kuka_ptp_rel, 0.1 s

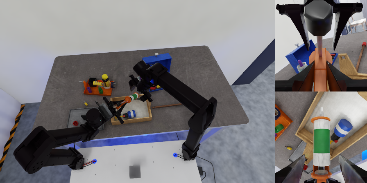R joints 37 100 99 -68 -13 91, 295 -30 211, 12 40 -91, -77 -55 -34, 54. L joints -40 78 18 62 14 21, 259 28 199, 58 -82 3, -76 -55 -35, 16. Camera -127 -16 881, 55 -4 -83, -8 -100 -1

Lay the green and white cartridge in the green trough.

R: PTP_REL {A1 -0.26, A2 -0.07, A3 -0.52, A4 0.49, A5 -0.10, A6 -0.08}
R: GRIP(53.6)
L: PTP_REL {A1 0.13, A2 -0.39, A3 -0.21, A4 -0.18, A5 0.33, A6 -0.14}
L: GRIP(0.0)
